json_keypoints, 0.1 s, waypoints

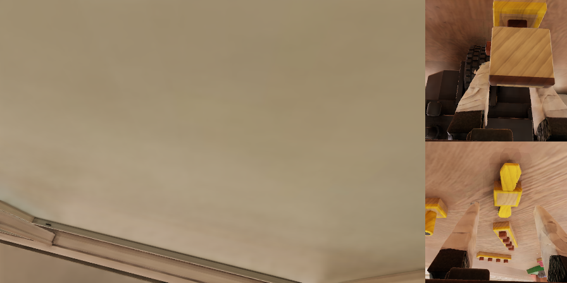R 9 -626 53, 22 26 -94, -77 63 0, 50. L -6 -53 139, -53 -2 -85, 2 -100 1, 31. Camera 521 97 952, -45 -9 -89, -19 98 0
{"right": {"points": [-16.8, -657.5, 165.5, 36.6, -648.3, 52.8, -17.8, -603.8, 52.6]}, "left": {"points": [57.5, -50.5, 241.2, -5.1, -78.4, 139.3, -6.1, -27.3, 138.8]}}

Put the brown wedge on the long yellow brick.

{"right": {"points": [-16.5, -656.2, 163.5, 36.2, -645.8, 50.8, -17.3, -601.8, 51.1]}, "left": {"points": [57.1, -50.8, 238.4, -4.5, -62.9, 135.6, -4.9, -42.9, 135.5]}}
